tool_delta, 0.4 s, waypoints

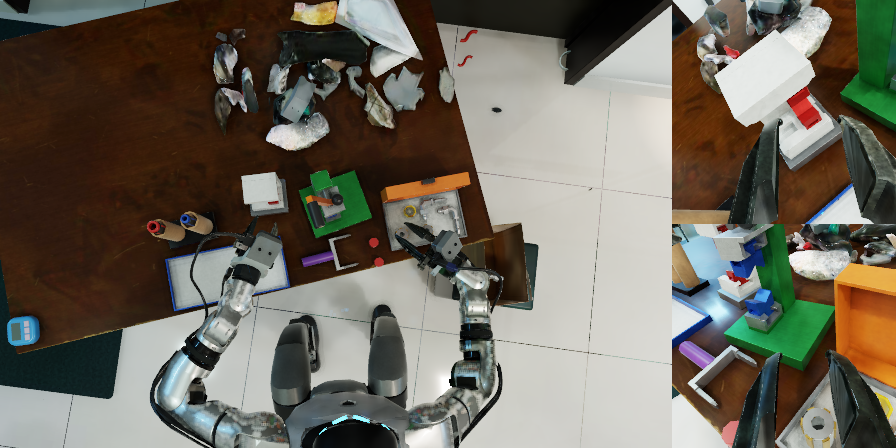R 142 1083 96, -78 13 61, 63 18 76, 26. L -140 1038 107, 24 39 89, 87 31 -38, 33. Camera 1189, 0 99 10, 100 0 0

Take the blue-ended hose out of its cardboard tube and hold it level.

R500500500500500500499 L459382426530493448501
